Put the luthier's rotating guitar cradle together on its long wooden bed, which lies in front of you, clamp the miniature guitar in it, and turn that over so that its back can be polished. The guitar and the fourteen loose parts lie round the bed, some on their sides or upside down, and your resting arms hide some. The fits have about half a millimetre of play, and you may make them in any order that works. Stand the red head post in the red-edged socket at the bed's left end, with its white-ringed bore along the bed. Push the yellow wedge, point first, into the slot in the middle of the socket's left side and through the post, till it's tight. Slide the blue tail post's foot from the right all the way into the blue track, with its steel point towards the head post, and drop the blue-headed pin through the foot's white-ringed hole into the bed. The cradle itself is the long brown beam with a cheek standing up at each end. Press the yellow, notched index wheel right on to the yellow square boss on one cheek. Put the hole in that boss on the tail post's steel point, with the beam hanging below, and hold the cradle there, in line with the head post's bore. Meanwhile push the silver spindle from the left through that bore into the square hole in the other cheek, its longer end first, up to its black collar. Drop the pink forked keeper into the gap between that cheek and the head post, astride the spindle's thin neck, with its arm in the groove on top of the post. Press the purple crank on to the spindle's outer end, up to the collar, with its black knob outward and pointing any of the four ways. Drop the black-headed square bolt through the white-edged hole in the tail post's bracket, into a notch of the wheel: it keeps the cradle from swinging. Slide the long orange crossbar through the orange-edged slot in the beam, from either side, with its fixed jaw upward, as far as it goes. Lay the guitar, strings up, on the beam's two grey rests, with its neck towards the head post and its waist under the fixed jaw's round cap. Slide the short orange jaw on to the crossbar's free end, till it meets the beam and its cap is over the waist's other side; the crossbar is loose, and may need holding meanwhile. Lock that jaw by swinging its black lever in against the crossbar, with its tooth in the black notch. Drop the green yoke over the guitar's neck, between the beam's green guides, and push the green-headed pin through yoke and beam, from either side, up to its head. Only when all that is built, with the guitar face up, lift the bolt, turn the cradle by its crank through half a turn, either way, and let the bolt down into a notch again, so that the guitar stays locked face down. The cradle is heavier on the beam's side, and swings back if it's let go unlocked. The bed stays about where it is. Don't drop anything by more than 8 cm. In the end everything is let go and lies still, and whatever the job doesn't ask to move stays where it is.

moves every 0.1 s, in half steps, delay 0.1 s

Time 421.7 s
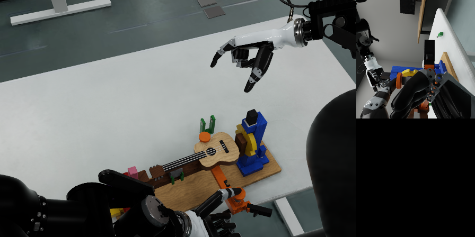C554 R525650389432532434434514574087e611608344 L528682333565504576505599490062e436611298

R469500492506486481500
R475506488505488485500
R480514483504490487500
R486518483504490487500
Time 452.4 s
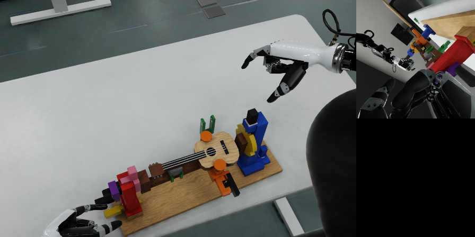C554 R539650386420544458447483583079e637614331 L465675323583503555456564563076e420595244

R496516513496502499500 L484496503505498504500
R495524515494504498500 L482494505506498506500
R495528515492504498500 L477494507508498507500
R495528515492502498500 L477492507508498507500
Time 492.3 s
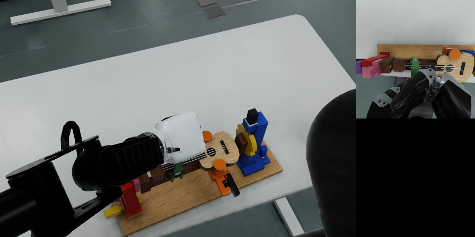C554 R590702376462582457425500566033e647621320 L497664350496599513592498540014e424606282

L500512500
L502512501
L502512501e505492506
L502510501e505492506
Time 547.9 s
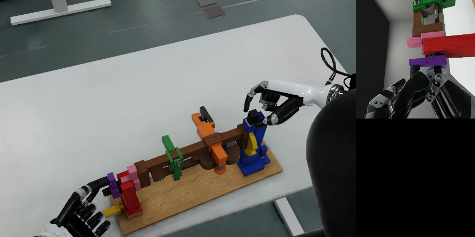C554 R536659370410523462462504592034e642628324 L457672336526485595494598517035e420593254

R524488512 L488504473501500504500
R520492510 L490502478
R520492510503502499500 L488496490502500507500
R524490510502504501500 L487492496505500510500
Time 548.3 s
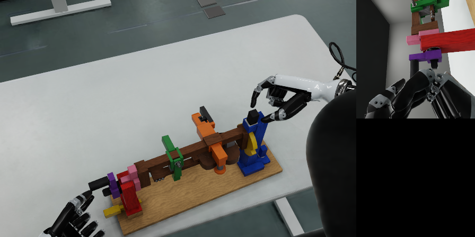C554 R540657372410523462462504592034e644625323 L455672332527486595490598518036e420594249

R526490510 L486490498505500512500
R524492510500504500500 L486492498503500511500
R522492511 L489492501504502508500
R517494507500504500500 L492494499503502505500
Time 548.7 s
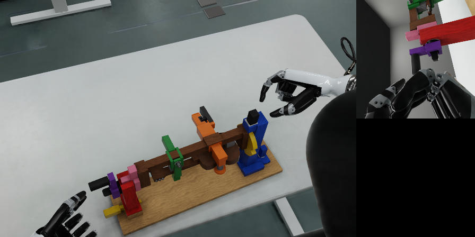C554 R545654374409523465464503593034e646623321 L452671331530485594482596521036e420594244

R515496507 L492496499503500505500
R515496505501502503500 L490494499503500505500
R515496507 L492494498503502505500
R514498509502504501500 L492494499503502505500
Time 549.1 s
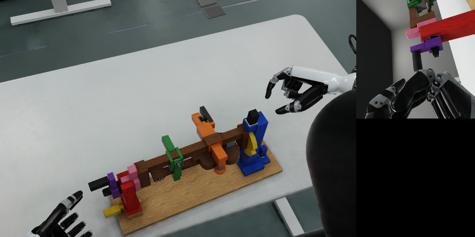C554 R547653375409522466466502594034e647622319 L450670331531485594479595523036e421594242

R513496506 L492494499
R511496504 L492494499503500505500
R510496503 L492496499
R510498503500502500500 L494496500501500503500
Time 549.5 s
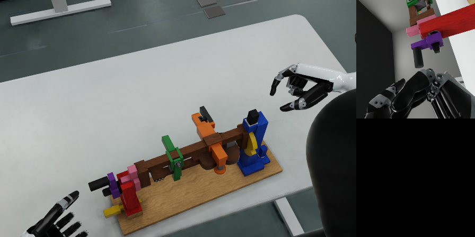C554 R550653376408522467467502594034e648620318 L449669331532484593476594524036e421594240

R510498503 L496496499501502503500
R509496505502502501500 L494494500
R509496505 L494494500503500503500
R511496506 L494496500
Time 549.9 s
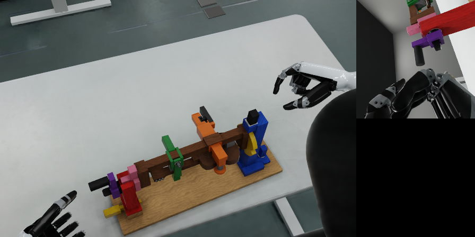C554 R551652377408522468468501595035e649619317 L448668331534483593474593526036e421595238

R511496506502502501500 L494498498501500503500
R509498505 L494498498501502504500
R510498503500504500500 L494496500
R510498503 L494496500
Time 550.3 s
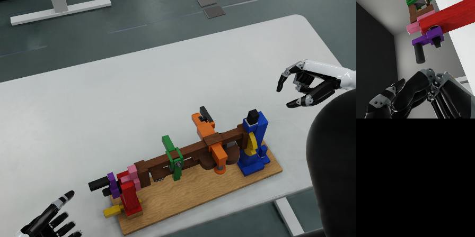C554 R553651377407521470469500595035e649619316 L447667330535483592472592527036e422595237

R506498502 L496498499
hold
hold
hold
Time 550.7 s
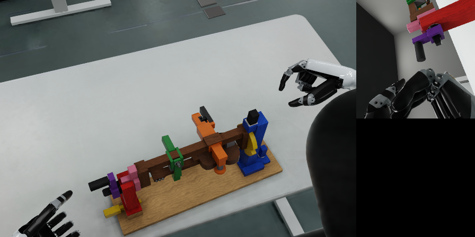C554 R554651378407521470470500595035e650618316 L446667330535483592472592527036e422595236

hold
hold
hold
hold
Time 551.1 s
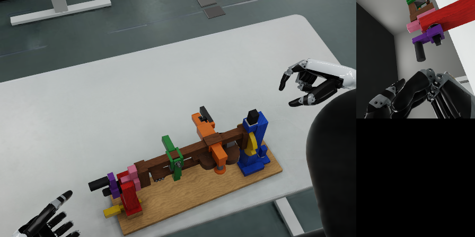C554 R554651378407521470470500595035e650618316 L446667330535483592472592527036e422595236

hold
hold
hold
hold
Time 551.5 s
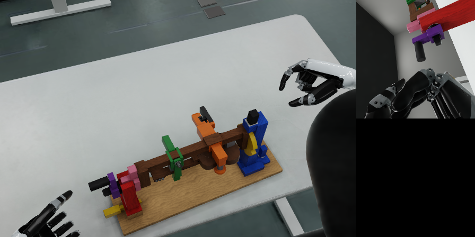C554 R554651378407521470470500595035e650618316 L446667330535484592472592527036e422595236

hold
hold
hold
hold
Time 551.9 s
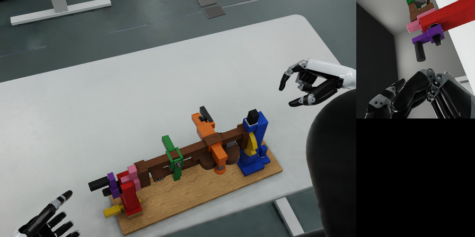C554 R554651378407521470470500595035e650618316 L446667330535484592472592527036e422595236

done
